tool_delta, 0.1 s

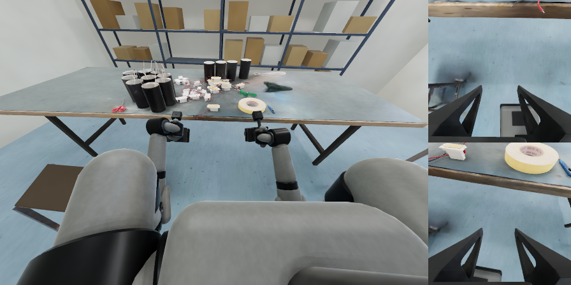R 204 439 495, -10 62 78, 99 -2 14, 60. L -174 446 468, 1 79 62, 100 1 -2, 67. Base. Camera 457, 0 72 69, 100 -1 0

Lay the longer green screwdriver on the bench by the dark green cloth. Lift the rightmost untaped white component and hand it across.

R511495490501500500501 L506501487500499499501 B500500500
